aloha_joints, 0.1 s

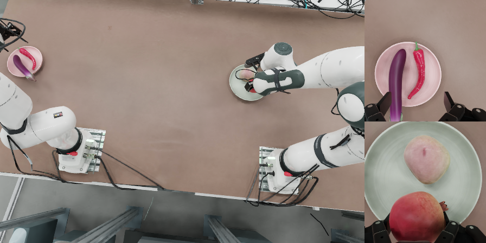R joints 14 3 8 -153 -2 156 -6, 381 -370 60, 0 0 -100, 49 -87 0, 77. L joints 28 18 13 -115 -6 132 -8, 461 912 147, 2 2 -100, 78 -63 1, 89. Camera -141 -15 1136, 26 2 -96, 9 -100 1
[0.492, 0.319, 0.233, -2.012, -0.113, 2.311, -0.134, 1.00, 0.246, 0.044, 0.138, -2.677, -0.041, 2.730, -0.102, 0.86]

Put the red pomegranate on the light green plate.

[0.492, 0.320, 0.233, -2.012, -0.113, 2.311, -0.134, 1.00, 0.246, 0.103, 0.132, -2.674, -0.064, 2.786, -0.086, 0.41]
